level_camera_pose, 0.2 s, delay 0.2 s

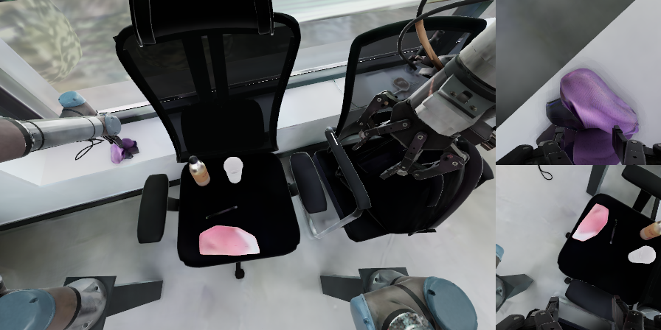R 225 307 176, -17 98 -2, -58 -8 81, 61. L -686 868 584, 0 100 0, -90 0 43, 56. Camera 950, 0 88 47, 100 0 0
R556577294483598498442492581061 L328717396500600500410500543056

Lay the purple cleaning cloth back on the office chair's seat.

L327724395500600500411500545056
